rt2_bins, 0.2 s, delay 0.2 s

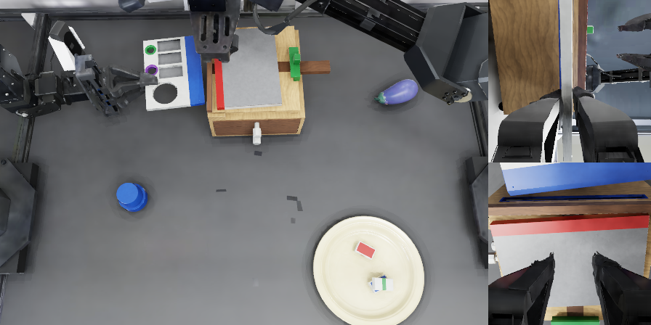R 236 45 161, 0 3 -100, 100 -2 0, 29. L 216 170 91, 16 -99 -3, 1 -3 100, 7. Camera -116 8 679, 30 1 -95, -1 -100 -1

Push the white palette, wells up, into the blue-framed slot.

0 128 128 128 128 128 128 134 127 125 128 128 128 128 255
